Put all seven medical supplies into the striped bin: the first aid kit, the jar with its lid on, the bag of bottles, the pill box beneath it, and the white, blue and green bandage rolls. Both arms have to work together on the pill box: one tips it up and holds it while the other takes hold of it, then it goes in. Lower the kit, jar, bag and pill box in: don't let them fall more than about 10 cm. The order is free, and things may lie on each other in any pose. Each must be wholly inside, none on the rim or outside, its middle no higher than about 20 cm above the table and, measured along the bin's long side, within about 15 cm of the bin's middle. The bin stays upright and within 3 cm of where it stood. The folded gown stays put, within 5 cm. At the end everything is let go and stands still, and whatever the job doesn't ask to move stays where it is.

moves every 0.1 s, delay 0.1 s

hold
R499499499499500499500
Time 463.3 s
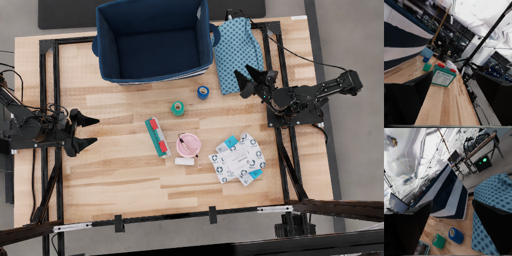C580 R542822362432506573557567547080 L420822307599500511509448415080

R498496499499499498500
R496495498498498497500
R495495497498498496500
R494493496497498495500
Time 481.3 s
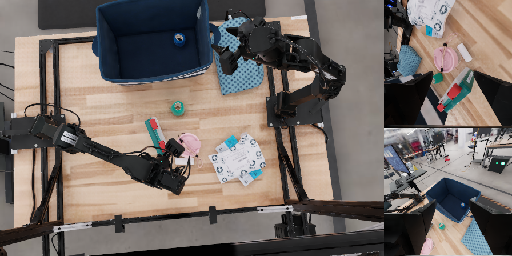C580 R518751359426546549562518577066 L485838286538585536444552435080

L504513502502502505500
L503508502
L501504500
hold
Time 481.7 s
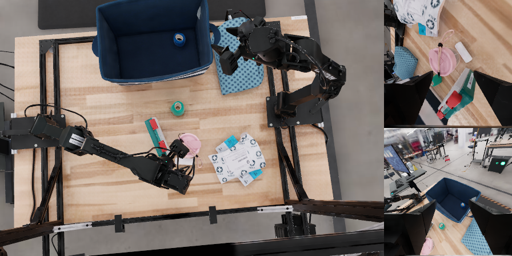C580 R518751359426546549562518577066 L487843287534587537440550438080

hold
hold
hold
L502502502500500500460
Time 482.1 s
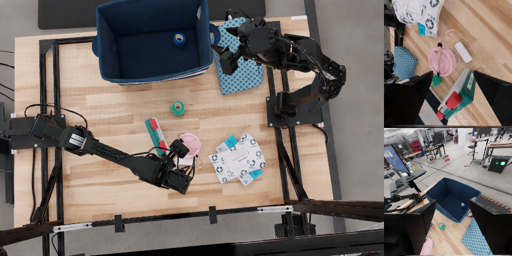C580 R518751359426546549562518577066 L487843287534587537440550438080

L504505502500500500460
L506509505500500500460
L506512505500500500477
L504508503500500500489
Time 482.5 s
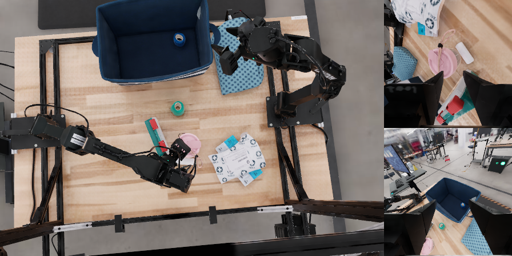C580 R518751359426546549562518577066 L488845288534587537440550437033

L503508504
L504509503
L504510503
L503508503
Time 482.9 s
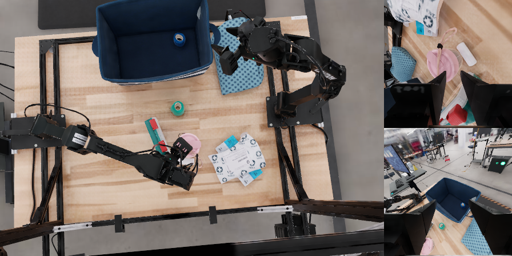C580 R518751359426546549562518577066 L490848289534587537440550437026

L502507502
L502507503
L502506503
L502504502
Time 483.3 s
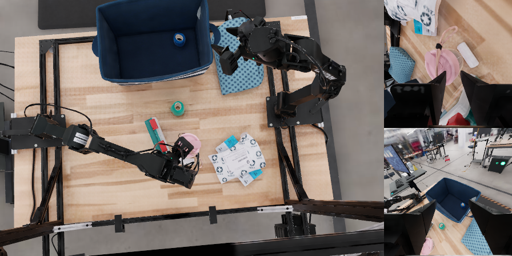C580 R518751359426546549562518577066 L491851290534587537440550437026

L501505501
L501503501500500500473
L500503501500500500473
L500500500500500500485
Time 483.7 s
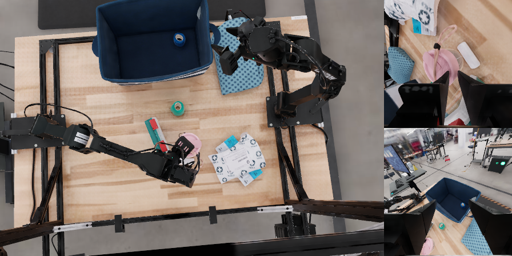C580 R518751359426546549562518577066 L491852291534587537440550437014

L500500500500500500487
L501500500500500500487
L500501500500500500487
L500494499
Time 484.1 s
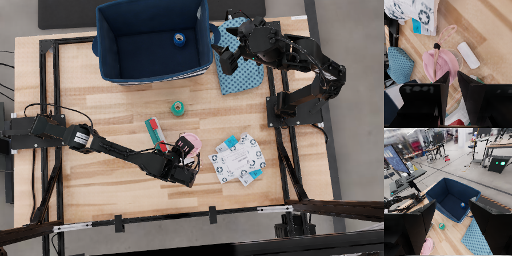C580 R518751359426546549562518577066 L491852291534587537440550437014

L497489499
L498484498
L498484498
L499491498
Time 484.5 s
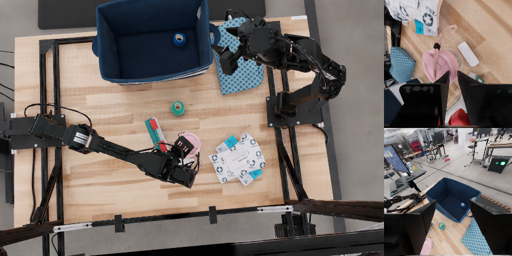C580 R518752359426546549562518577066 L490848290534587536440550438014

L500496500
hold
hold
hold
